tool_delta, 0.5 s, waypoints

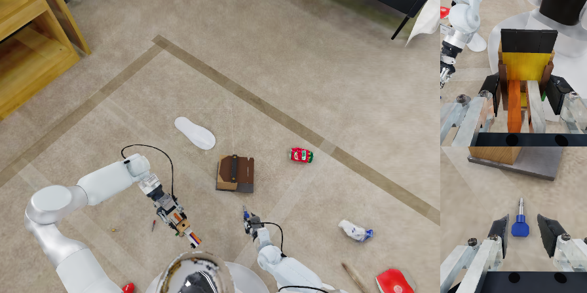R 165 1472 319, -21 64 74, 96 1 26, 33. L -123 1179 206, 59 45 -67, -71 -11 -70, 44. Camera 1531, 2 90 43, 100 -2 0

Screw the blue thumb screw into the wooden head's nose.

R475498546495503503501 L500500500500500500456
